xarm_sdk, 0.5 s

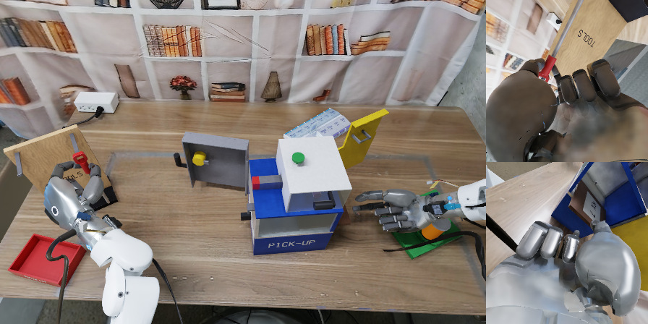R 511 -222 116, -1 100 -9, 0 9 100, 31, tips -56 -136 238, -53 -176 237, -21 -135 138, -1 -137 134, 13 -143 127. L 556 436 216, 94 1 -33, -1 100 2, 13, tips -60 154 215, -60 177 215, -33 154 123, -15 157 118, 1 164 112. Camera 107 65 789, 63 0 -78, 0 -100 0
right.set_servo_cartesian([510.9, -222.3, 116.2, 95.4, -0.2, -179.5])
right.set_gripper_position(281)
right.move_thumb(-56.2, -135.9, 237.8)
right.move_index(-52.7, -175.9, 237.3)
right.move_middle(-20.8, -135.1, 138.1)
right.move_ring(-0.6, -136.7, 133.6)
right.move_little(13.3, -142.7, 127.1)
left.set_servo_cartesian([556.5, 436.5, 216.4, 176.0, 70.8, 176.6])
left.set_gripper_position(115)
left.move_thumb(-59.7, 153.7, 214.6)
left.move_index(-59.8, 177.0, 214.9)
left.move_middle(-32.7, 154.1, 123.5)
left.move_ring(-14.6, 157.1, 117.6)
left.move_little(1.0, 164.0, 112.5)

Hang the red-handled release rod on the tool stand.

right.set_servo_cartesian([511.0, -222.2, 116.3, 95.5, -0.2, -179.5])
right.set_gripper_position(298)
right.move_thumb(-56.1, -136.1, 237.7)
right.move_index(-52.5, -175.6, 237.2)
left.set_servo_cartesian([571.5, 448.7, 218.5, 176.1, 70.8, 176.5])
left.set_gripper_position(0)
left.move_thumb(-59.6, 153.7, 214.6)
